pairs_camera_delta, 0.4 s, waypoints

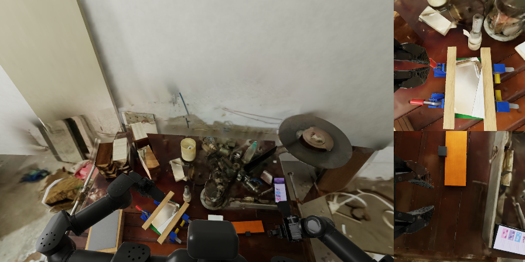R 414 544 1071, -3 52 86, 100 -4 6, 39. L -232 347 1117, 14 50 85, -55 76 -36, 6. Camera 1226, 1 -68 -74

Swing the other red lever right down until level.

R: position x=+0 y=+0 z=+0 grip=+1 | L: position x=+13 y=-8 z=+0 rotation rx=+0.4 ry=+0.1 rz=+0.1 grip=-1
